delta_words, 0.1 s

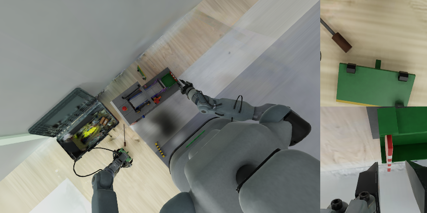R 132 1169 246, -46 64 61, -80 -1 -60, 25. L -221 1158 -249, 23 94 26, 77 -1 -64, 101. Camera 1283, 0 100 6, 100 0 0

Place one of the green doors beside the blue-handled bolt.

R open 1 L left 17 down 7 near 14 tipnear 1 cw 3 tipleft 2 open 1
